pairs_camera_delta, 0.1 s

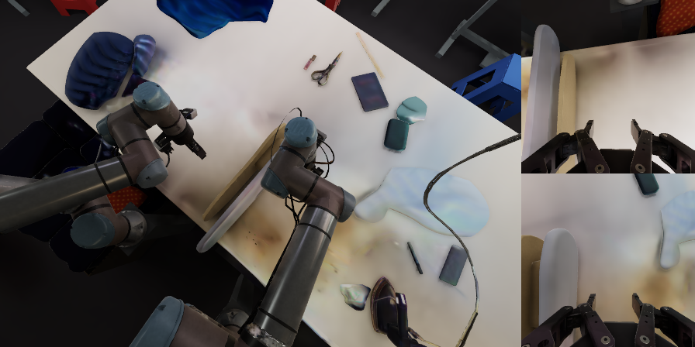R 162 -13 796, 22 28 93, 72 60 -35, 63. L -242 -85 828, 13 37 92, -72 -60 34, 64. Camera 974, 0 -21 -98

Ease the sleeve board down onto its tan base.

R: position x=-18 y=-66 z=+17 rotation rx=-2.1 ry=-1.8 rz=+0.9 grip=+1 | L: position x=+52 y=+100 z=-14 rotation rx=+0.8 ry=+0.7 rz=-0.5 grip=-1
